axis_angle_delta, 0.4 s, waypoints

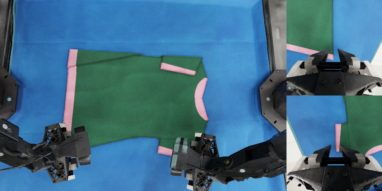R -175 -140 24, 6 32 -95, 98 -19 0, 34. L -152 188 24, 6 -32 -95, -97 -22 2, 34. Camera -156 13 792, 22 -3 -98, 1 -100 3

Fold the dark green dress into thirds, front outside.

right position: 0.2 0.0 -1.5; rotation: 0.31 -0.86 0.42 0.5; gripper: 0.0
left position: 0.5 -0.1 -1.3; rotation: -0.18 -0.26 0.95 1.2; gripper: 0.0
